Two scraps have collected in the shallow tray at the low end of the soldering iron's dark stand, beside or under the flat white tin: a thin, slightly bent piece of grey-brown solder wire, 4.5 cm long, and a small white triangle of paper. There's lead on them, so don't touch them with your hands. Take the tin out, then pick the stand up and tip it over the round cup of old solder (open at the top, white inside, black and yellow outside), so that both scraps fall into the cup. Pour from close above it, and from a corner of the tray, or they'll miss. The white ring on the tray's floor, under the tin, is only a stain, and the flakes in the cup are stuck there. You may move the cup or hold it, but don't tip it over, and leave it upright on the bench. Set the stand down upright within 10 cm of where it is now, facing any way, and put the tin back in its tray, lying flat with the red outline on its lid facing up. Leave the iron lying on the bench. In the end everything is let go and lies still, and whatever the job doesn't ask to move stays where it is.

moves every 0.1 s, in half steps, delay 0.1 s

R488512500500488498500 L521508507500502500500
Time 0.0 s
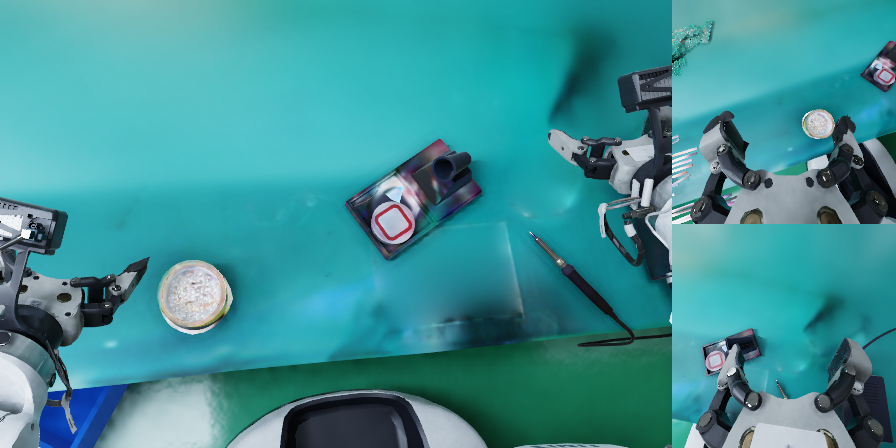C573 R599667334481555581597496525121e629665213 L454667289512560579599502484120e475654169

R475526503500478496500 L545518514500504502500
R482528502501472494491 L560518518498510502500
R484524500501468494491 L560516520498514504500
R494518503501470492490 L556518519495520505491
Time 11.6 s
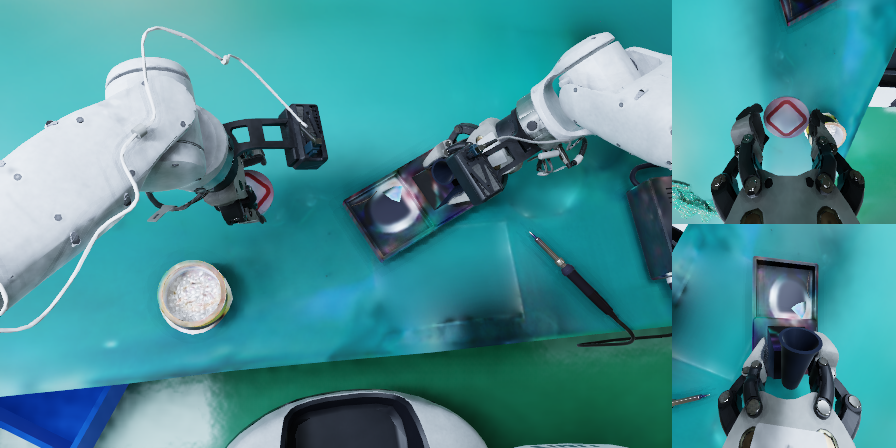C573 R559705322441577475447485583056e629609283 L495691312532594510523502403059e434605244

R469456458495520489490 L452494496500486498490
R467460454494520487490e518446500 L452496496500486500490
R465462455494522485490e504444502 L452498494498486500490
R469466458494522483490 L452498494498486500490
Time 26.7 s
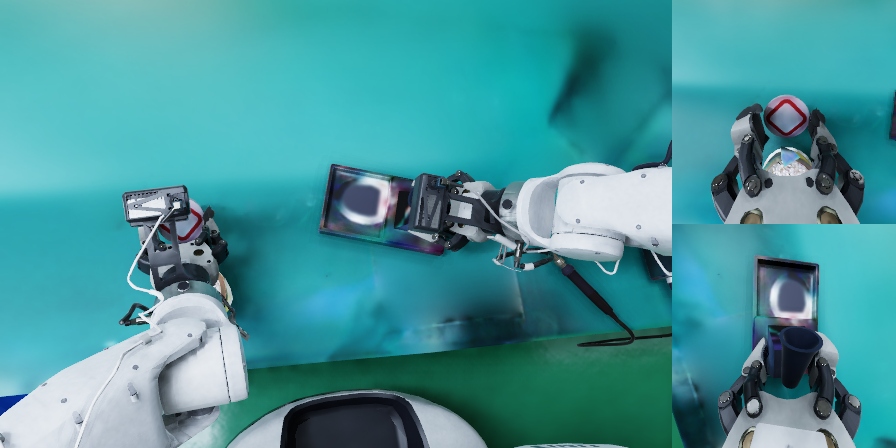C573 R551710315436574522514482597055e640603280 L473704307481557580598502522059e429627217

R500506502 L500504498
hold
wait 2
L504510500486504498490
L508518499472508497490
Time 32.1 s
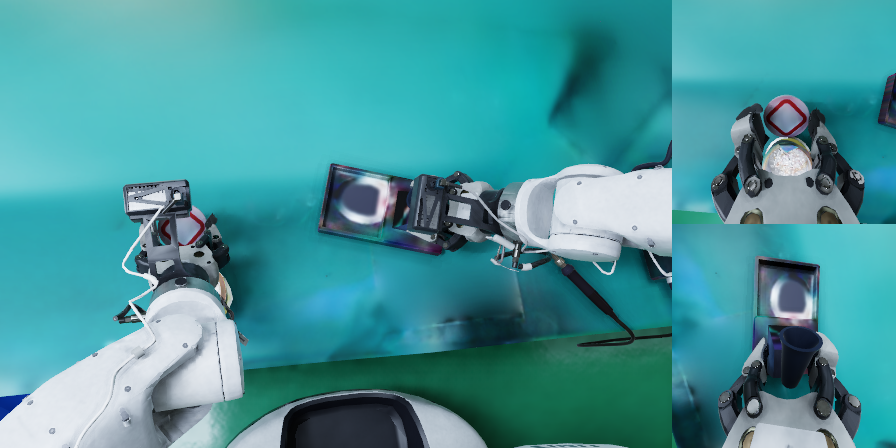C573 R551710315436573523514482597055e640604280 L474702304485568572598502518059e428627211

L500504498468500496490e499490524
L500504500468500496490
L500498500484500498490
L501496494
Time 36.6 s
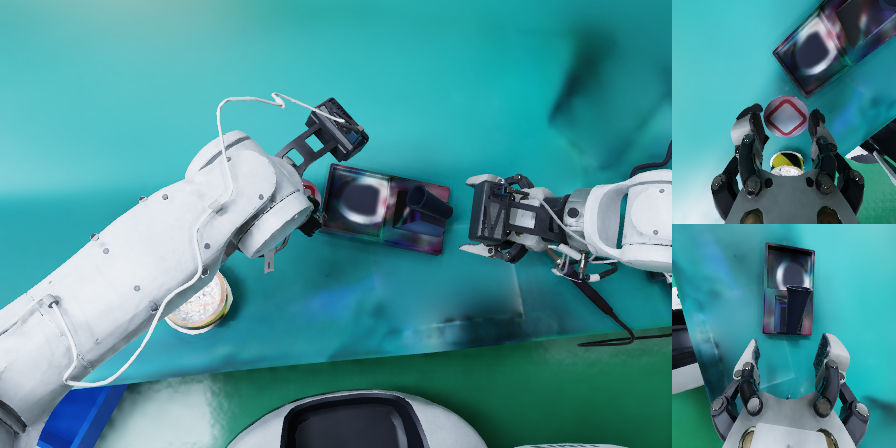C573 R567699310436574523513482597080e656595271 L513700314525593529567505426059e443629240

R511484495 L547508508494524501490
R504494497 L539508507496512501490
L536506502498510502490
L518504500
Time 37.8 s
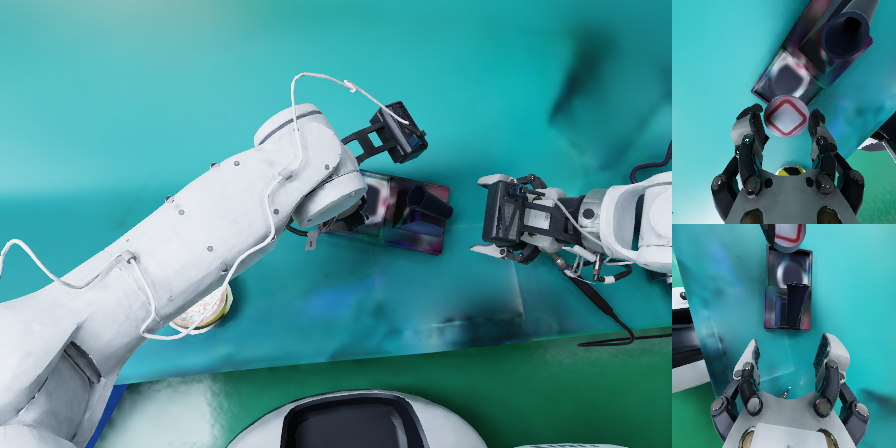C573 R569697309436573523514482597080e659594268 L528702316527594521553504415059e454631249

L508502499
hold
hold
hold
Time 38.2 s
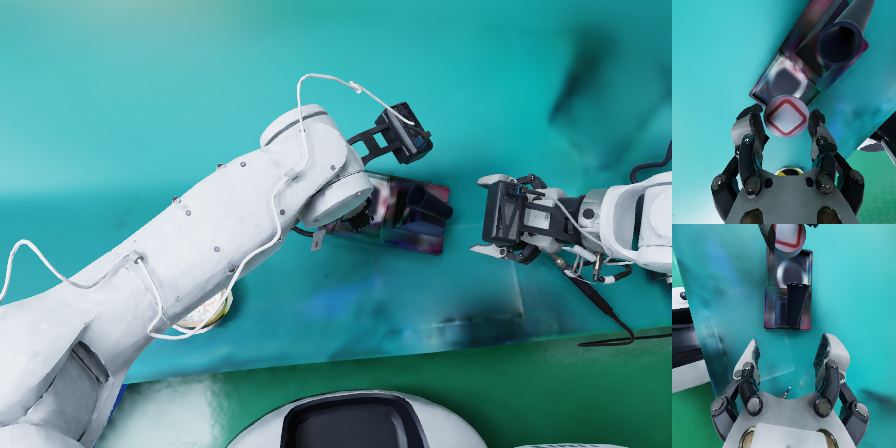C573 R569697309436573523514482597080e659594268 L529702316527594521553503415059e456632249

hold
L513514508
L524528517
L519520510
L509522505
L509528505
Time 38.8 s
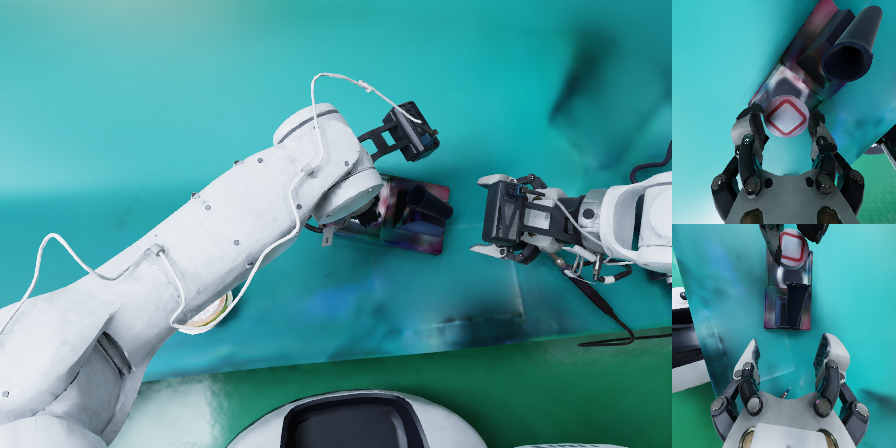C573 R569697309436573523514482597080e659594268 L532706318527594521553503415059e460633251

L508522501
L504520500
L504520502
L502518498
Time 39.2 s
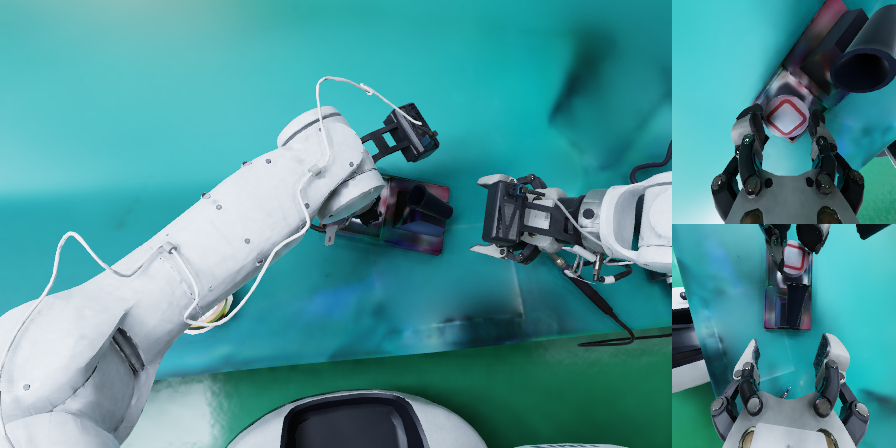C573 R569697309436573523514482597080e659594268 L534710319527594521553503416059e462634251

L502516496
L502514498
L502514498
L502510498
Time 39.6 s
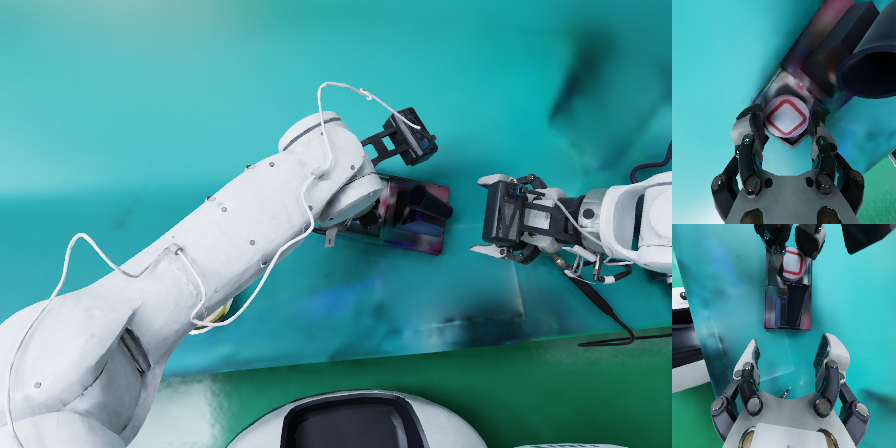C573 R569697309436573523514482597080e659594268 L534713319527594521553503416059e463635251

L502510496
L502512498
L500510498
L500504498
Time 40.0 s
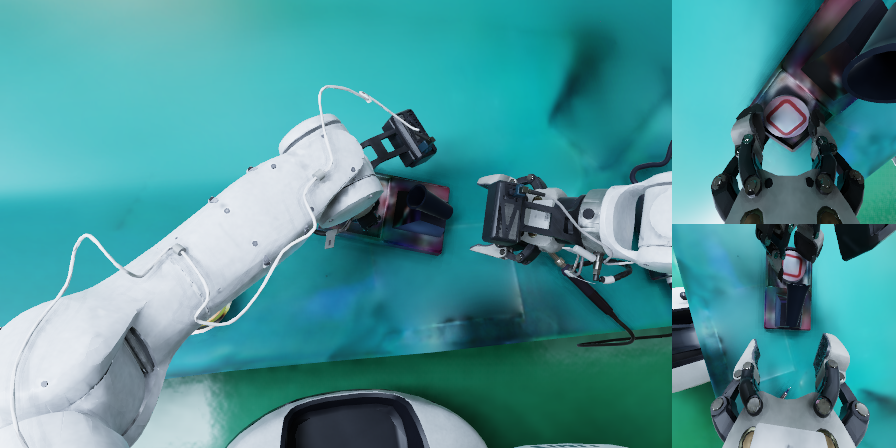C573 R569697309436573523514482597080e659594268 L534714319527594521553503416059e464635251

hold
hold
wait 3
L500502498500498500521
L500502498500498500521
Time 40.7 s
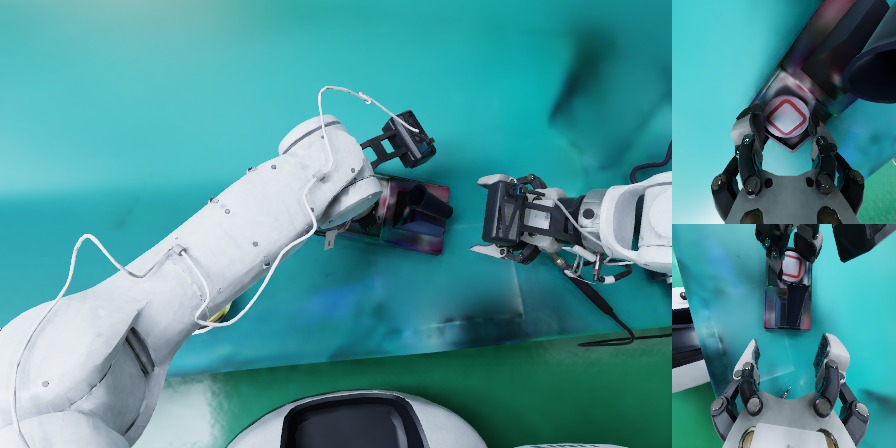C573 R569697309436573523514482597080e659594268 L534715319527594521553503416061e464635251

L500500498500500500515
hold
hold
hold
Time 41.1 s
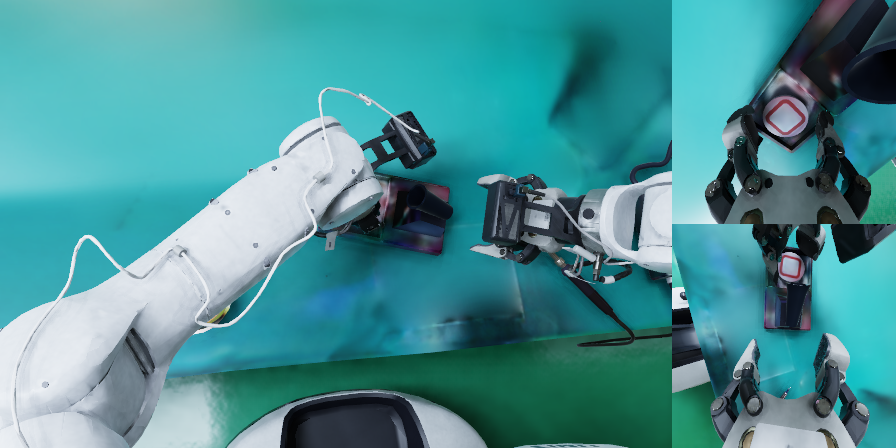C573 R569697309436573523514482597080e659594268 L534715319527594521554503416078e463635251

hold
L498478500
L496456498
L490428497
L483414492
L475412487
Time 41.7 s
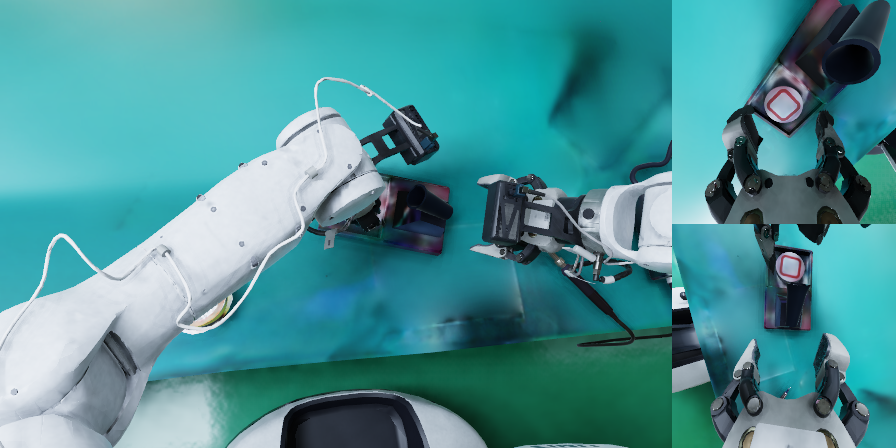C573 R569697309436573523514482597080e659594268 L532705317527594520554503416079e459633251

L470414482
L481448490
L496480501
hold
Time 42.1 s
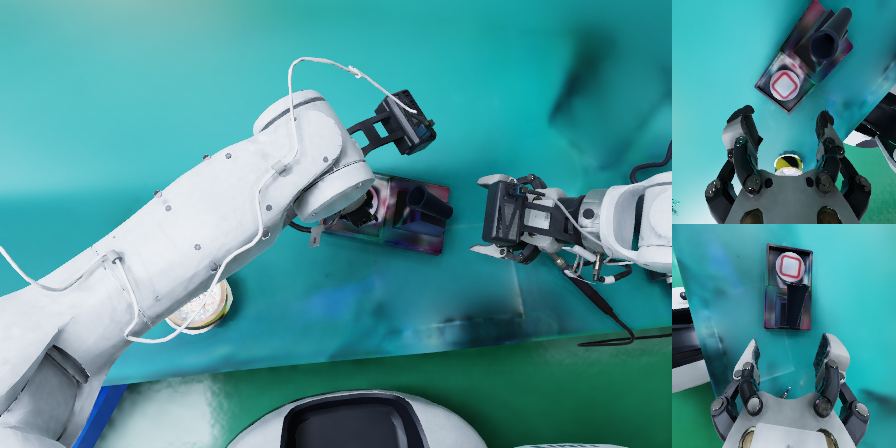C573 R569697309436573523514482597080e659594268 L528693314527594521554503416079e452629249

hold
hold
hold
hold
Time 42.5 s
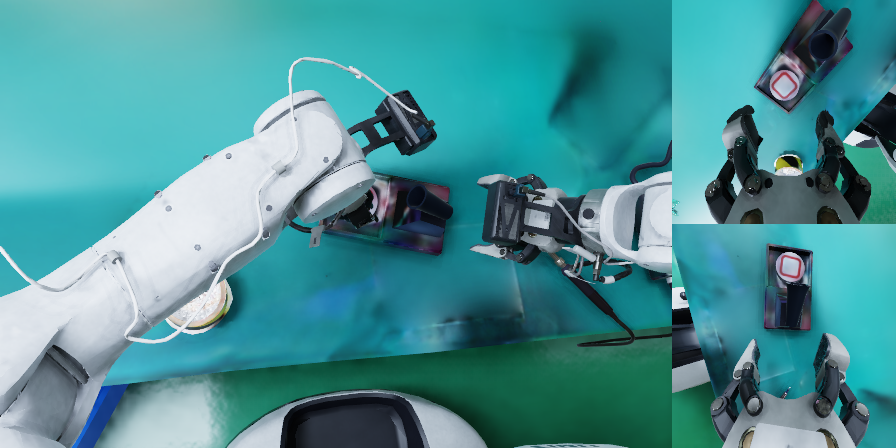C573 R569697309436573523514482597080e659594268 L528693314527594521554503416079e452629249

hold
hold
hold
hold
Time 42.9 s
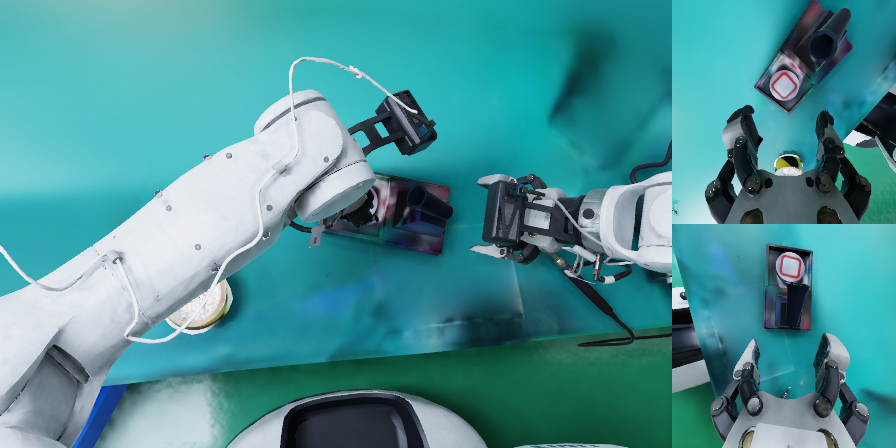C573 R569697309436573523514482597080e659594268 L528693314527594521554503416079e452629249

hold
hold
hold
hold
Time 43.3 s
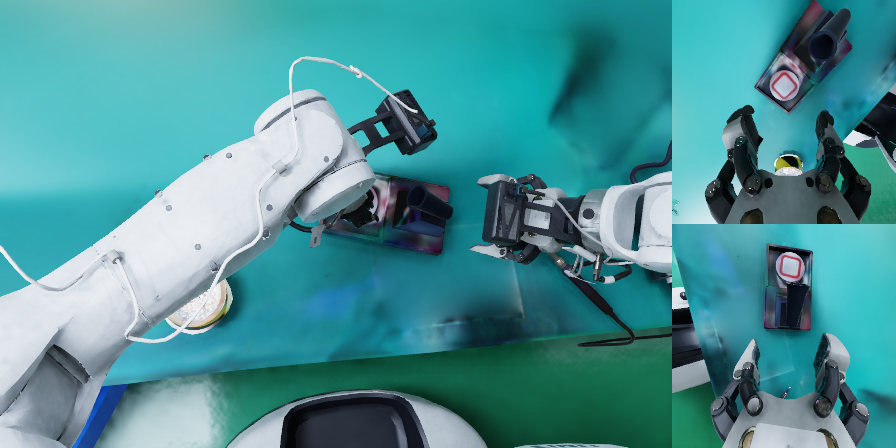C573 R569697309436573523514482597080e659594268 L528692314527594521554503416079e452629249

done
